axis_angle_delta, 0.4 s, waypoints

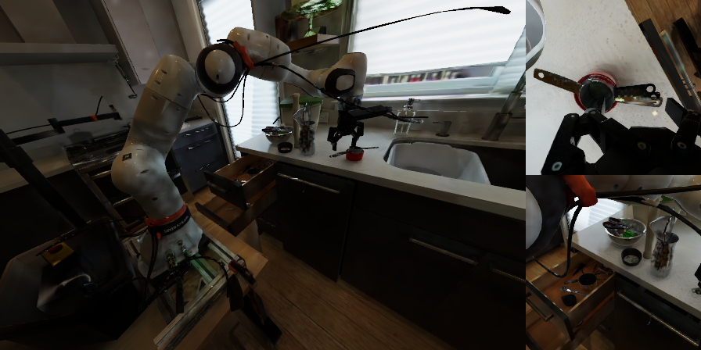R 652 -353 62, -1 0 -100, -81 59 1, 85. Camera -85 -565 384, 61 61 -50, 64 -75 -13

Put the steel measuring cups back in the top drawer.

position: -0.3 0.2 -2.4; rotation: 0.02 -0.30 0.95 1.0; gripper: 8.6
